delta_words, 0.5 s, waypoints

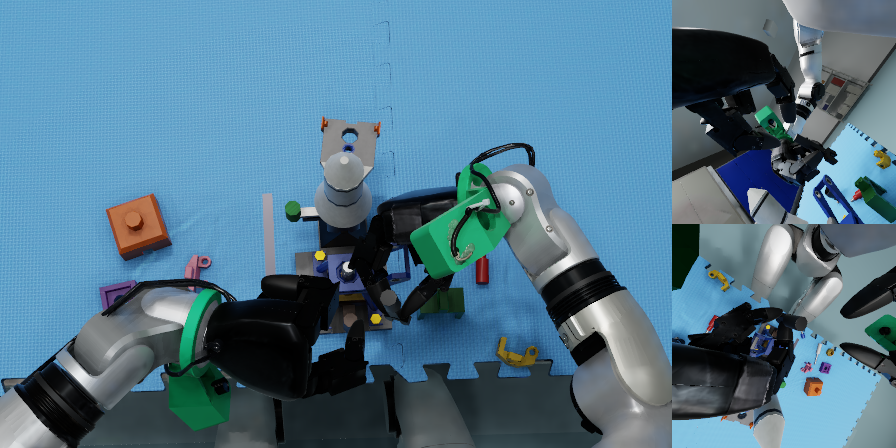R 59 879 182, -17 55 -82, -94 16 31, 9, tips -2 76 131, -1 92 130, -43 38 56. L 6 808 164, 67 42 61, -71 14 68, 28, tips 10 -69 133, 9 -101 134, -37 -38 67. Camera 1040, 0 96 29, 100 0 0

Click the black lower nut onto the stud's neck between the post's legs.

R left 6 up 11 away 4 tipaway 1 tipleft 2 close 9i500500500 L right 17 down 3 away 5 tipaway 3 cw 2 open 6t500500500i500500500
